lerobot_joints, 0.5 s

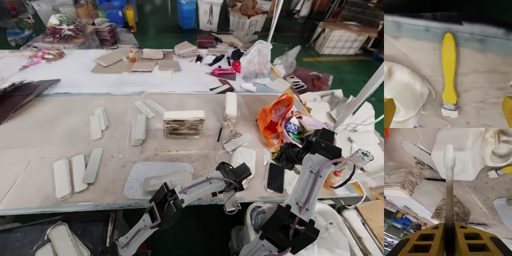R joints -34 104 117 -82 -32 87, 369 -371 285, 56 27 -79, -79 48 -39, 9. L joints -57 135 122 -62 -8 109, 302 -197 71, 25 -14 -96, -23 95 -20, 94. Camera -56 -38 879, 68 3 -73, 7 -100 2
{"right_j1.pos": -34.1, "right_j2.pos": 103.7, "right_j3.pos": 116.6, "right_j4.pos": -81.5, "right_j5.pos": -32.4, "right_j6.pos": 87.0, "right_grip.pos": 9, "left_j1.pos": -57.1, "left_j2.pos": 135.4, "left_j3.pos": 122.0, "left_j4.pos": -61.5, "left_j5.pos": -7.6, "left_j6.pos": 109.3, "left_grip.pos": 100}

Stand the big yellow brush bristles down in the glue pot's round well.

{"right_j1.pos": -34.6, "right_j2.pos": 103.0, "right_j3.pos": 116.2, "right_j4.pos": -82.3, "right_j5.pos": -32.8, "right_j6.pos": 87.1, "right_grip.pos": 0, "left_j1.pos": -57.6, "left_j2.pos": 146.3, "left_j3.pos": 135.2, "left_j4.pos": -69.0, "left_j5.pos": -9.1, "left_j6.pos": 109.8, "left_grip.pos": 44}
